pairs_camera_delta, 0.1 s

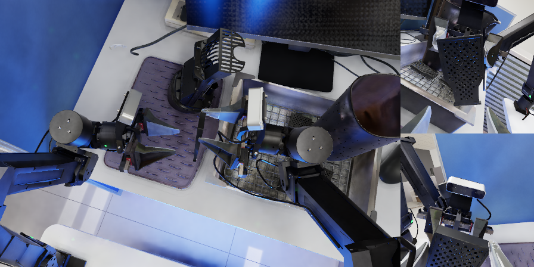R 14 -12 590, -98 -18 -6, 13 -87 47, 57. L -59 15 629, 100 6 -7, -9 71 -70, 54. Camera 771, -1 -30 -96

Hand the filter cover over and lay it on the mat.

R: position x=+1 y=-1 z=-2 rotation rx=+0.4 ry=-0.1 rz=+0.1 grip=-21 | L: rotation rx=+0.1 ry=+0.0 rz=+0.0 grip=+1
